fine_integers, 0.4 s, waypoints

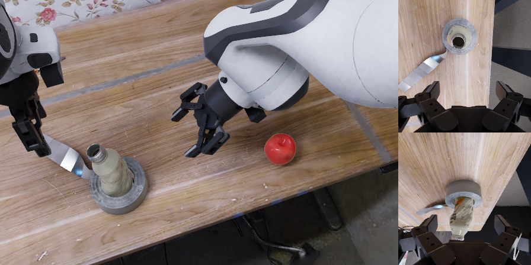R 443 -47 174, 0 70 -71, -100 0 1, 85. L 468 201 292, -18 -1 -98, -98 0 18, 85. Camera 53 57 891, 47 -17 -87, -34 -94 0
44291,-4663,17406,-17583,17697,7327,8480,46821,20082,29243,21201,-21281,-1822,8460

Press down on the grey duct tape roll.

44434,-4632,17476,-17579,17679,7313,8495,46962,20082,29178,21218,-21295,-1789,8478
